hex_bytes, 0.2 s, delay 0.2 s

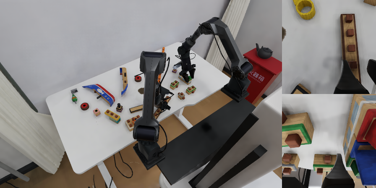R 337 888 884, 29 89 -36, 78 1 63, 51. L 121 881 651, 28 86 42, 83 0 -55, 37. Camera 932, 0 77 64, 100 0 0

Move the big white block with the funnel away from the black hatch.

7FD7FF80480080080095A800800800800800800B62
